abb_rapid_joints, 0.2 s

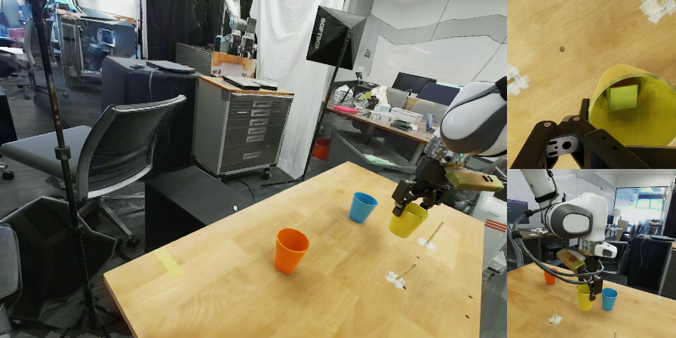R joints -5 27 -12 -123 13 152 -5, 546 -168 129, 2 1 -100, 38 93 2, 77. Camera 374 538 452, 69 -57 -44, -56 -81 19
MoveAbsJ [-5.1,27.3,-11.7,-123.5,12.6,151.8,-4.6], vmax, fine, tool0;
g_MoveTo 77.4;

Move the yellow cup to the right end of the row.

MoveAbsJ [3.1,19.1,-12.5,-128.6,7.0,147.7,2.2], vmax, fine, tool0;
g_MoveTo 37.5;
